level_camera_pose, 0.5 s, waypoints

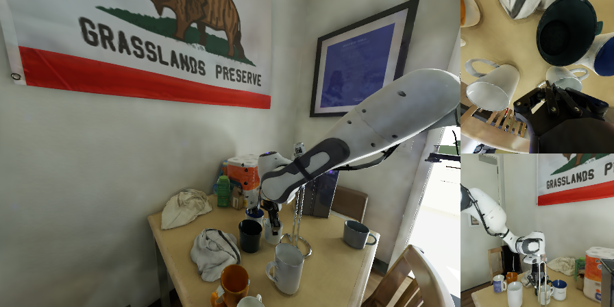R 197 453 538, 15 99 -1, 7 0 100, 7. Camera 544, 0 21 98, 100 -1 0
R549613385515599499507500600007

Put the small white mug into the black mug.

R551593383517599501499499600000
